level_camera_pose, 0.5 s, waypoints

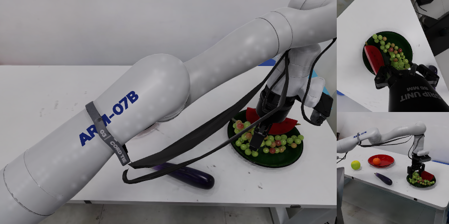R 255 556 379, -2 100 -3, -57 -4 -82, 71. Camera 611, -1 75 66, 100 2 0
R564639345498600497443496418071

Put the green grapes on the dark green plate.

R564639345499600497443497418084
